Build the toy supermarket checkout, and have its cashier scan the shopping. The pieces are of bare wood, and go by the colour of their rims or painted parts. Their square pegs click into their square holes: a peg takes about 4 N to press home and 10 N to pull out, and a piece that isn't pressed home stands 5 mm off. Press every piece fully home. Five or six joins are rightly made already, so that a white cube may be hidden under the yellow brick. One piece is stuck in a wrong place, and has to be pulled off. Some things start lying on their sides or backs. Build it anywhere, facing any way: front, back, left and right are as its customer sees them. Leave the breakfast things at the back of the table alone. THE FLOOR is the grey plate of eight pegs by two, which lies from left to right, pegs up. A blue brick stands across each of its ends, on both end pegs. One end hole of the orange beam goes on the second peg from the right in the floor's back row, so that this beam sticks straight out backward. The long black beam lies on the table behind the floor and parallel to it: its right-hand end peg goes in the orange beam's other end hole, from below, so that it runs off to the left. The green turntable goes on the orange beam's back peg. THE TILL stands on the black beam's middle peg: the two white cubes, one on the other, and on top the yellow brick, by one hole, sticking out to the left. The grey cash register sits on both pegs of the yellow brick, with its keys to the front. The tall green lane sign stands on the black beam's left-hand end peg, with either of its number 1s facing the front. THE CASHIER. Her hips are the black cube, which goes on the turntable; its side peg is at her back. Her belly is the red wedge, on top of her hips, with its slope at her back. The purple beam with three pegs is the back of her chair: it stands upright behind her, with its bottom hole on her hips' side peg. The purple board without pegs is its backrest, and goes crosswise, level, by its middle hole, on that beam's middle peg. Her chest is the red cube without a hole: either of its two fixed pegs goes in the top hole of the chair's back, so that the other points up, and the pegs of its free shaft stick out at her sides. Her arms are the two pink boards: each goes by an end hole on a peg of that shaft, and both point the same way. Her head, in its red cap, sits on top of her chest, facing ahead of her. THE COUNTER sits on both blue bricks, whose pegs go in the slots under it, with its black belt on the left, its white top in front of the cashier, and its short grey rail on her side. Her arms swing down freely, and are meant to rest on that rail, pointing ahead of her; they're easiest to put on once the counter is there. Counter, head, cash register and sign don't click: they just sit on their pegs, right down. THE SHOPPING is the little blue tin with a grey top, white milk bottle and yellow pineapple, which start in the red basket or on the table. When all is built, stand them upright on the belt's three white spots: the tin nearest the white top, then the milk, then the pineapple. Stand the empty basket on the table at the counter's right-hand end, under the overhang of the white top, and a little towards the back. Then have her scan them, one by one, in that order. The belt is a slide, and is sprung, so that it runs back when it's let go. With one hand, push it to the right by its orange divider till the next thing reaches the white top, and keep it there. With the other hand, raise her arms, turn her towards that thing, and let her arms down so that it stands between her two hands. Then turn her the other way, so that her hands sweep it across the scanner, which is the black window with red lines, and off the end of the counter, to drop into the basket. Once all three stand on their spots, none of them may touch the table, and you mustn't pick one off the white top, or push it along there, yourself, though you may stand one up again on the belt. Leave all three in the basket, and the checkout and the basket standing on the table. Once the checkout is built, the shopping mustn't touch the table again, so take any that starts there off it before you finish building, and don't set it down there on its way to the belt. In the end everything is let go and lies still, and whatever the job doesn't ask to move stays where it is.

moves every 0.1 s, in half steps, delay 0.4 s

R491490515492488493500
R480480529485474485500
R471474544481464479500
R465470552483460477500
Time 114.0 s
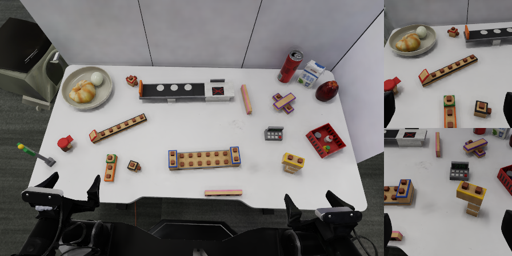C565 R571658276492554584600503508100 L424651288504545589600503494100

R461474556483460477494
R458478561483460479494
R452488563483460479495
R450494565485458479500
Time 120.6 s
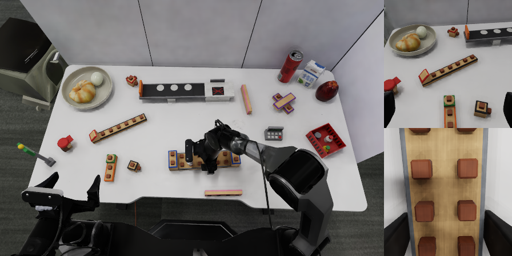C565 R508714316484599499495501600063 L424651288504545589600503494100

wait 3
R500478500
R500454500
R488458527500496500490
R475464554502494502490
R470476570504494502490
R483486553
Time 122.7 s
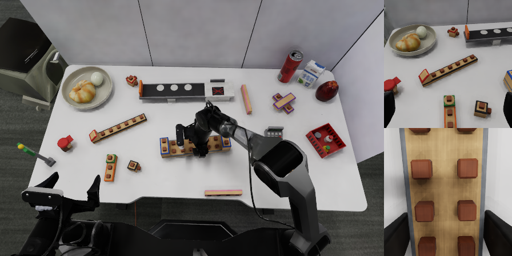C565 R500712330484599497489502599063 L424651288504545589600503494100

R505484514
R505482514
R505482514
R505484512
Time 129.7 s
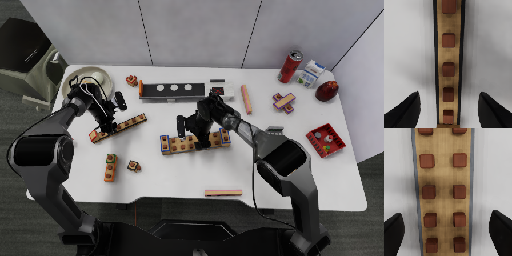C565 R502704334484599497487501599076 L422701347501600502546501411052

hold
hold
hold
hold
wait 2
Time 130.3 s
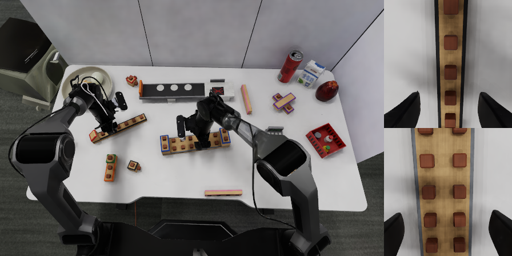C565 R502704334484599497487501599076 L422702348501600501546501411052

L502518500
L504530500
L506536498
L506536496
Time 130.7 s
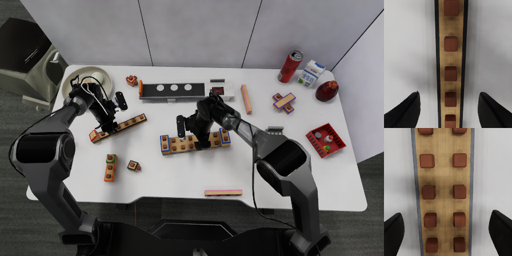C565 R502704334484599497487501599076 L422702348501600501546500411052

L504532496
L504526496
L504524496
L504518496
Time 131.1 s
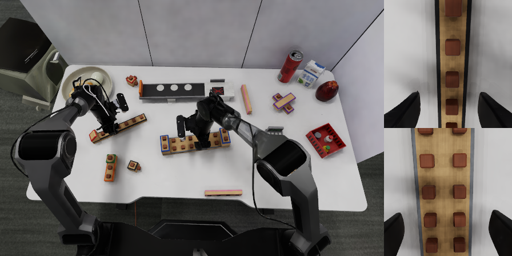C565 R502704334484599497487501599076 L422705348501600501546500411052

L504518494
L504520494
L504518494
L504514494
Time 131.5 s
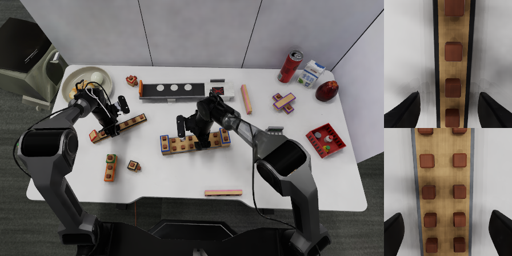C565 R502704334484599497487501599076 L422710348501600501546500411052

L504508494
L504506494
L504504494
L504504494498500500460
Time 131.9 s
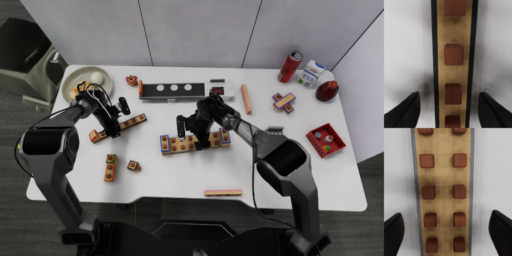C565 R502704334484599497487501599076 L422712348501600501546500411052

L504504496498500500460
L504502498500500500464
L502502498500500500470
L502502498500500500470
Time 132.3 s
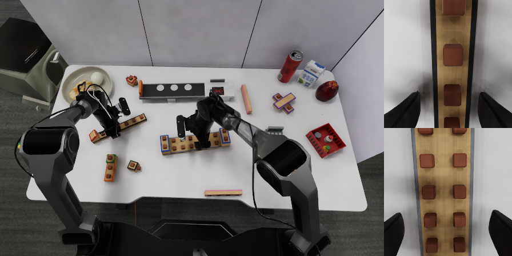C565 R502704334484599497487501599076 L422712348501600501546500411044

L502502498500500500470
hold
hold
hold
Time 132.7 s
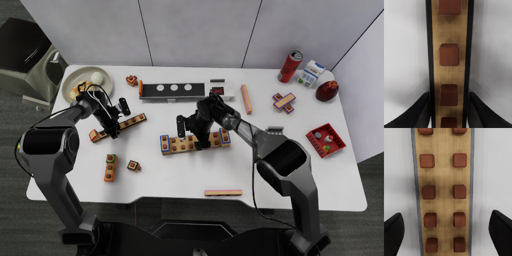C565 R502704334484599497487501599076 L422712348502600501546500411031

hold
R524464507504512504500 L502478498
R547428511510524505500 L502454500
R559412510512530507500 L530454506500504500490
R561414510512528507500 L555456517504506500490
R556428505510526507500 L574460526508508500490
R558434498510524505500 L578458529510508499490
R558436494510524505500 L576454529510506499490
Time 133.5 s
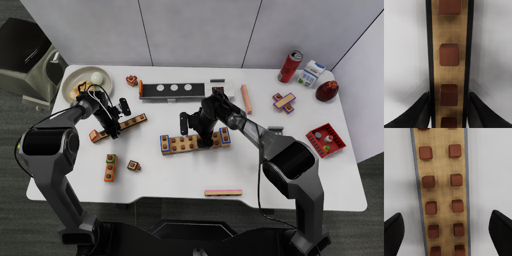C565 R506697335483598501494498600076 L423711347501600500546500411031

R558436494512524507500 L574452530512506499490
R540458498508518506500 L545462521508504500490
R542460495508518506500 L545462519508504500490
R548454491510520505500 L553458519510504499490
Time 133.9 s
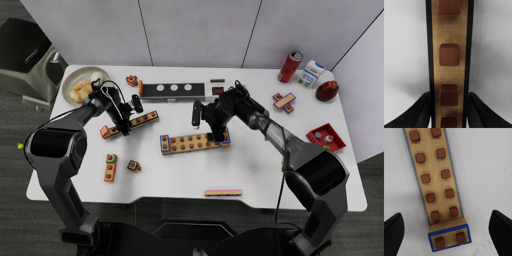C565 R513686336480598509507493599076 L434708349502600502543501409031

R557444488512524507500 L569454520512506497490
R540458494510518505500 L547462517508504500490
R542460491510520507500 L547460513508504500490
R549458485510522507500 L555458513508504498490
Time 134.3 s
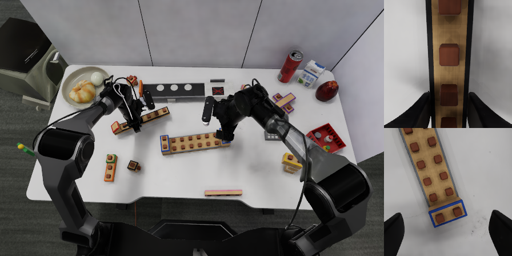C565 R520677335479596515518488598076 L445704352504600506540504408031

R559450480513526509500 L569454510510506497490
R561448476515528509500 L576454505510508495490
R561452474515528509500 L576456499510506495490
R560454472515528509500 L576456497510506495490
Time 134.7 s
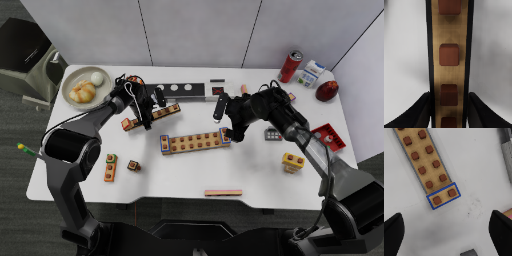C565 R529668332478595524530484594076 L457700353506599510538507408031

R558458470515528509500 L576458493508506496490
R558460468515528509500 L575458489508506496490
R556464467515528511500 L573460486508506496490
R554468465517526511500 L573462480506506496490
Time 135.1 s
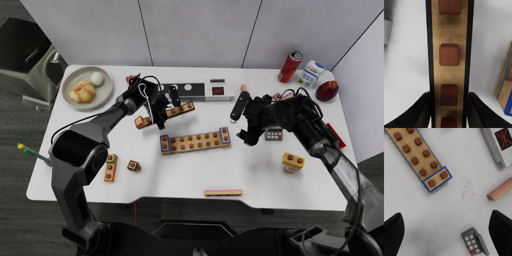C565 R538659328478592533545479587076 L471695353510599514534510406031

R554470463517526511500 L571466476506506496490
R552472463515526511500 L571466474504506496490
R550476461515528511500 L568472468504506498490
R546480459515528511500 L566476464504506498490
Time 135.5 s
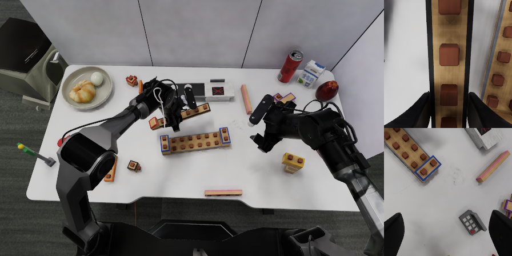C565 R547652322479588543558476578076 L485692349513598516531511405031

R546482459515526511500 L564480460502506498490
R531488476512518507500 L557488454500506500490
R515494491508510504500 L553494451500506500490
R506500500504504502500 L551498447498506500490
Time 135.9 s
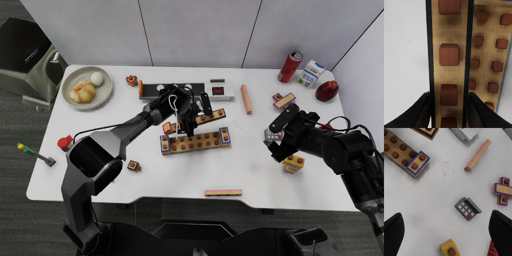C565 R556647315481583553570474566076 L497689342516597515527511404031

R504500504 L543508445498506504490
R502500504 L533518442496506506490
L526524440494506508490
L514532441495504510490
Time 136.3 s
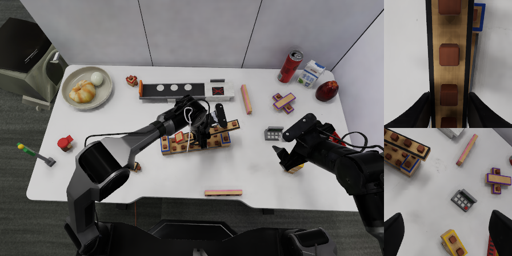C565 R560645310483580558577474558076 L508690332517598513523509403031

L505538444495504510490
L499538448495504510490
L500524470498504506490
L497518480500502506490
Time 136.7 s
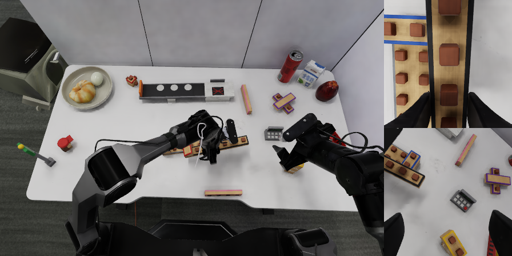C565 R560645311483579559577474558076 L514695320514599508519505402031

L493516486500502504490
L491516489500502504490
L493512490500502504490
L496508494500502504490
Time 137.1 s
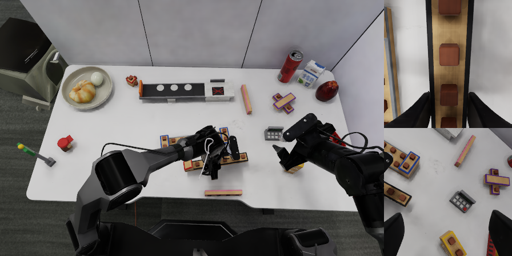C565 R560645311483579559577473557076 L514702310508600503517501401031

L498504498
L498502500502502502490
L498502500
L498502500502502502490
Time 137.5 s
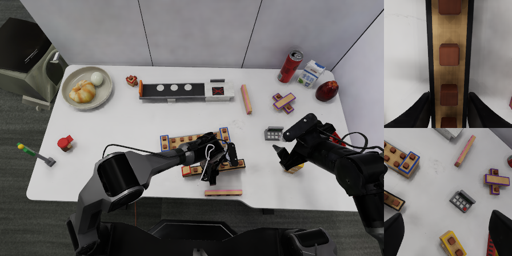C565 R560645311483579559577473557076 L512706306505600501516500401031

L498502502
L500498506
L503494510
L503492512
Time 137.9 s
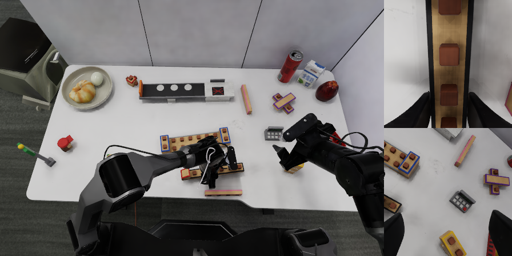C565 R560645311483579559577473557076 L511708304503600499516499401031

L503490512
L503490512
L503490512
L505490512
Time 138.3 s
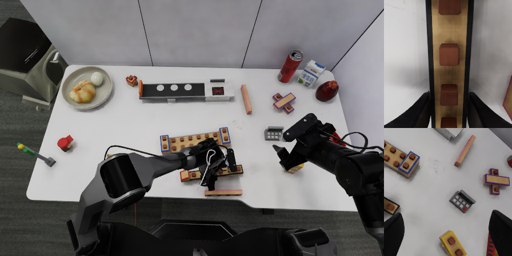C565 R560645311483579559577473557076 L510710302501600499515499401031

L505490510
L504492508
L502494506
L500496504
L500496502
hold
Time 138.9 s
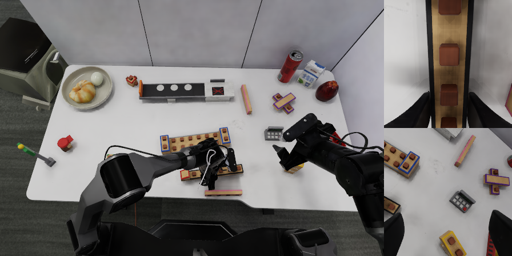C565 R560645311483579559577473557076 L511710303501600500515500401031

hold
L498506504
L498514506500498500490
L498518504
L498522502
L498522500
L498522498
